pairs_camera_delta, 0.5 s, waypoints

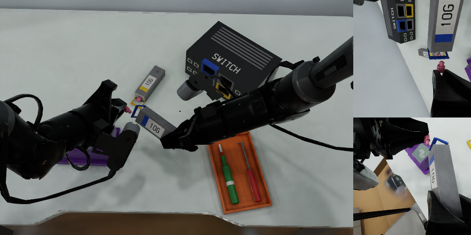R -10 40 626, -80 29 52, 46 -27 85, 24. L -111 -19 630, 39 -30 87, -43 78 46, 9. Camera 707, 1 -48 -88

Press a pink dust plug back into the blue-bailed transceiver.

R: position x=+0 y=+0 z=+0 rotation rx=-0.2 ry=+0.0 rz=+0.1 grip=-24 | L: position x=+8 y=+6 z=-5 rotation rx=-0.6 ry=-0.2 rz=-0.5 grip=-9
